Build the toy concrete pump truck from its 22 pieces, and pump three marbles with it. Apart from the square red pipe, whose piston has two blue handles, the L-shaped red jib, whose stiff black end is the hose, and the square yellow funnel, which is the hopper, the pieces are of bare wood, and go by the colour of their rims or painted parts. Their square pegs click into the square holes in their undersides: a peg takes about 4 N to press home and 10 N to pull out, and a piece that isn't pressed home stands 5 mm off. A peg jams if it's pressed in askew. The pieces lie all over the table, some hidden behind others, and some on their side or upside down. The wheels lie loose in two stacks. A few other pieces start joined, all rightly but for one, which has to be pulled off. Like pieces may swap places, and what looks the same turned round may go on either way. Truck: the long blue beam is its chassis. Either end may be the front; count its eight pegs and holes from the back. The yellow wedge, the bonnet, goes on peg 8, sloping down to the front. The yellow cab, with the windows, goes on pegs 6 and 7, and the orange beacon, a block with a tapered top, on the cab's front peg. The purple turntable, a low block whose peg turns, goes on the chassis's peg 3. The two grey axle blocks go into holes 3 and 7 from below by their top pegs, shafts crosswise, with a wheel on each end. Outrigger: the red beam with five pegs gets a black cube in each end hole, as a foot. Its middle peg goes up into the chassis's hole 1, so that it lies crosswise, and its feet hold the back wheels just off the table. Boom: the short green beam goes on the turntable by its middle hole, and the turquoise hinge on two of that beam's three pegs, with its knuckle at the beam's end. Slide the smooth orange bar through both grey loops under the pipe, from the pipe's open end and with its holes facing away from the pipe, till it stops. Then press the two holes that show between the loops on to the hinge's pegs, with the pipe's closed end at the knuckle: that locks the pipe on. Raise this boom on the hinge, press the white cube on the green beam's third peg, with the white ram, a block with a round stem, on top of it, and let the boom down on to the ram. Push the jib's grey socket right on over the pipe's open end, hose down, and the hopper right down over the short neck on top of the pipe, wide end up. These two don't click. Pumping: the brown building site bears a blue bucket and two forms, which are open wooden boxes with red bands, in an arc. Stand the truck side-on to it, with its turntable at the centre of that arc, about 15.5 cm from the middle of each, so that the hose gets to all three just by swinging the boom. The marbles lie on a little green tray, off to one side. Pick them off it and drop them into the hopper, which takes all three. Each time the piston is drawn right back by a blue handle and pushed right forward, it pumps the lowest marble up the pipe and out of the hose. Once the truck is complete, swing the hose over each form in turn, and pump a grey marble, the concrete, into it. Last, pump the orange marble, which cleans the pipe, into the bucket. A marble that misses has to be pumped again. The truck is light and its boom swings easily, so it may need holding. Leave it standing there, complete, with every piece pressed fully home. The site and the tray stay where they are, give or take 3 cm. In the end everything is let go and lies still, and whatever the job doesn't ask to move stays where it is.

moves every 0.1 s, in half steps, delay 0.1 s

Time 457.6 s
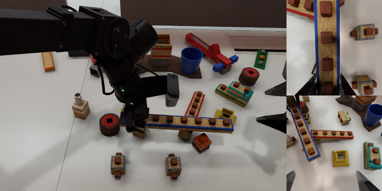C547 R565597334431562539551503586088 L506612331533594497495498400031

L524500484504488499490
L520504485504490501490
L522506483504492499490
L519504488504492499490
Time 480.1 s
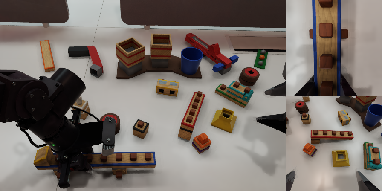C547 R565597334431562539551503586088 L473624315534594501503500400031

L483434505502502499490
L485424507505504494490
L484430503503506495490
R479500500499502496484 L475438512509508495490
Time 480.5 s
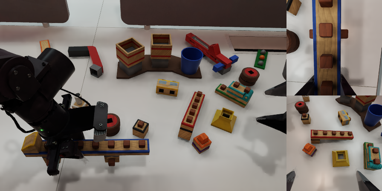C547 R565597334431562539551503586088 L469612318533594505504504400031

R459500503496504493484 L464444520515508495490
R458500505495506491491 L464448524519510494490
R450502508493510490500 L464454526520512491490
R438504509490512488500 L465458528522512491490
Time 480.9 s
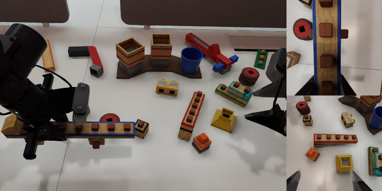C547 R556597334435566537551502586073 L460603324533593516502516401031

R432502511489514487500 L467458527524512490490
R460500513493512490500 L485468517518512490490
R458498513495512491500 L483468520518512492490
R443500512494512487500 L475462527522512491490
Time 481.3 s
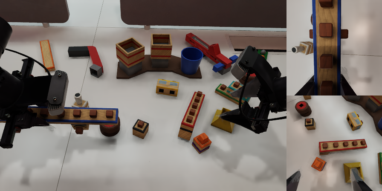C547 R545598334442573535554504584073 L452598328535590525498528404031

R431498514494512487500 L467456534527512492490
R458498513495512491500 L486466521520512490490
R458496513495512491500 L487468525520512490490
R443496512494512489500 L479466534524512490490
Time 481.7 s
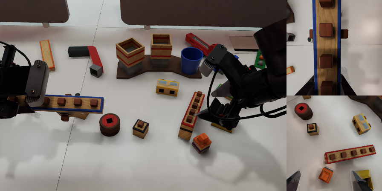C547 R534598336448579533558504581073 L445594333537586535496539408031

R430500510494512487500 L471460541529512491490
R457500510495510491500 L486468530522512491490
R459502509495510491500 L492472534524512490490
R444504509494510487500 L487474544526512490490
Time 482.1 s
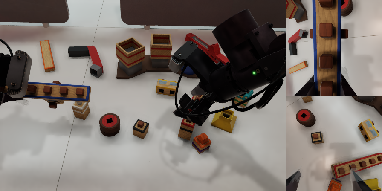C547 R520598337456584531561503579073 L438590340540580545494551414031

R429506508491510486500 L478472555531512492490
R458504507495510491500 L490474541525510492490
R462510506497510490500 L495478544527510492490
R449516510496510489500 L492480553529512491490
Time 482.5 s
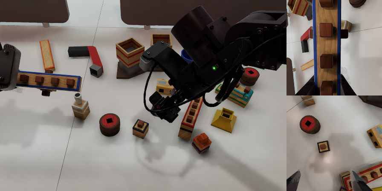C547 R511600337462588529564503577073 L434589347541575552492560420031

R433524509494510487500 L485482564533512492490
R460516506495508491500 L495482544525510492490
R464520507497508490500 L496480545527510492490
R454528508496508489500 L492482555529512491490
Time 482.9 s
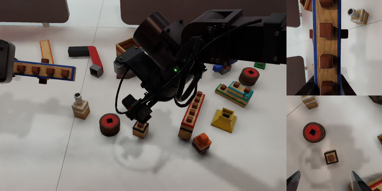C547 R500604338468591525567503574073 L430589356544567560491570429031

R445538505494508489500 L488484561531512492490
R464526505498508492500 L495480544525510494490
R473518507500508494500 L498476539525510494490
R473516508500506494500 L499478536523510493490
